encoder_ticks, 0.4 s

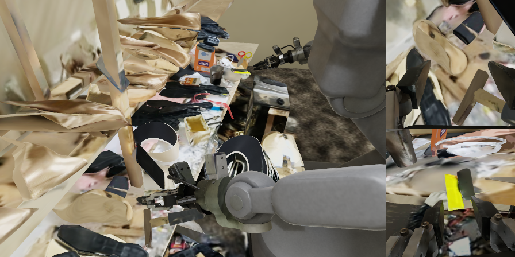R joints -107 57 54 50 54 40 -53, 144 -620 38, 93 4 -37, 4 -100 0, 36. L joints 56 -20 17 -97 -26 -4 -6, 489 329 120, 79 -31 -53, -58 -67 -47, 67. Camera 336 723 680, 8 -77 -63, -99 -11 1
826,2691,2667,2620,2666,2499,1444,36,2688,1822,2241,947,1753,2002,1982,67

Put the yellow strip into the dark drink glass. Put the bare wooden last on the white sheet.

840,2717,2720,2622,2617,2476,1423,35,2700,1689,2164,959,1545,2080,1875,70
